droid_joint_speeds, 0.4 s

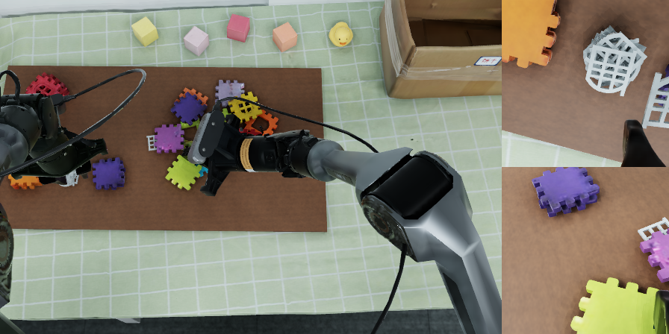R joints 40 135 -77 -66 -30 42, 361 123 42, 23 78 -59, 95 -31 -3, 0. L joints 3 104 -59 0 49 -14, 315 311 83, 0 1 -100, 28 -96 -1, 28. Camera -3 24 971, 34 -1 -94, -2 -100 0

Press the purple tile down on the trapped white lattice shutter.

[0.07, 0.14, -0.30, -0.04, 0.33, 0.28, 1.00, 0.10, 0.13, -0.01, 0.00, -0.10, -0.15, 0.83]
